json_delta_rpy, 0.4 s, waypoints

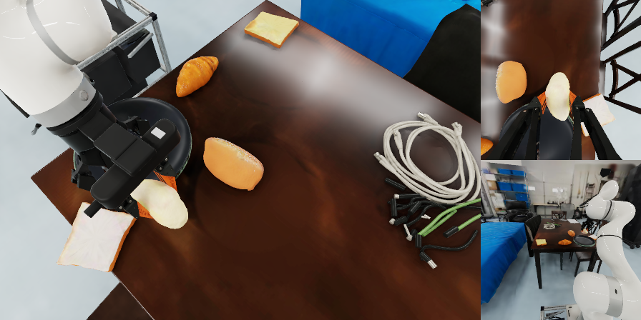R 839 -237 70, 41 5 -91, 11 -99 0, 56. Camera 1087 -282 633, -31 33 -89, 74 68 0

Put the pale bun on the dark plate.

{"arm": {"position": {"x": -75.0, "y": -2.8, "z": 4.1}, "rotation": {"roll": -0.5, "pitch": 0.4, "yaw": 10.2}, "grip": 0.11}}
